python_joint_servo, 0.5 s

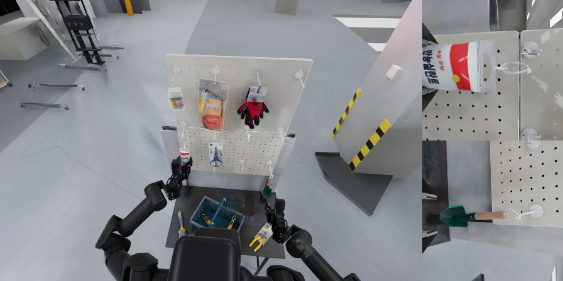R joints 21 -64 -3 -136 -80 24 -49, 449 -309 337, 87 -5 -50, -6 -100 0, 36. L joints -37 46 -29 -124 70 34 47, 589 182 542, 99 -10 -8, -10 -99 -1, 45. Camera -113 -1 1406, 70 4 -71, 6 -100 0
right.servo_j([0.366, -1.121, -0.046, -2.380, -1.399, 0.427, -0.851])
right.gripper.move(0.036)
left.servo_j([-0.653, 0.811, -0.513, -2.160, 1.227, 0.588, 0.827])
left.gripper.move(0.045)

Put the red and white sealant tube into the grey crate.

right.gripper.move(0.037)
left.servo_j([-0.578, 0.813, -0.571, -2.179, 1.224, 0.592, 0.815])
left.gripper.move(0.000)
